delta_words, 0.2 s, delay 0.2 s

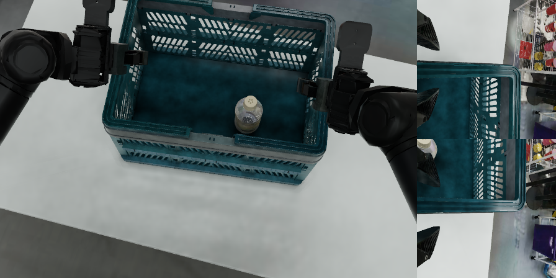R 239 917 439, 8 84 53, 99 0 -14, 58. L -179 920 517, 7 85 52, 99 -1 -13, 57. Camera 1153, 0 94 33, 100 0 0

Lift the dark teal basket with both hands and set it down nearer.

R left 1 down 7 away 2 tipaway 0 close 41 L left 1 down 11 near 1 tipleft 1 close 40
